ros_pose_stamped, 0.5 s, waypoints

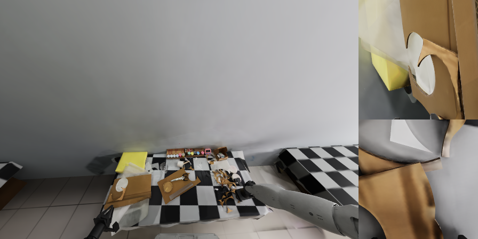R 371 -414 13, 2 -1 -100, 18 -98 1, 49. L 287 503 100, 91 -6 -40, -40 4 -92, 18. Base. Camera 156 60 973, 77 0 -64, 0 -100 0
right_pose: {position: {x: 0.3706, y: -0.4141, z: 0.0131}, orientation: {x: 0.996, y: 0.090, z: 0.007, w: 0.005}}
right_gripper: {position: 0.0488}
left_pose: {position: {x: 0.2871, y: 0.5033, z: 0.0999}, orientation: {x: -0.569, y: 0.614, z: -0.398, w: 0.375}}
left_gripper: {position: 0.0183}
base: {forward: 0.0000, left: 0.0000, turn_left: 0.000}

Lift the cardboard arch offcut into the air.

right_pose: {position: {x: 0.3705, y: -0.4140, z: 0.0131}, orientation: {x: 0.996, y: 0.090, z: 0.008, w: 0.005}}
right_gripper: {position: 0.0502}
left_pose: {position: {x: 0.2726, y: 0.4971, z: 0.0984}, orientation: {x: -0.572, y: 0.617, z: -0.397, w: 0.367}}
left_gripper: {position: 0.0201}
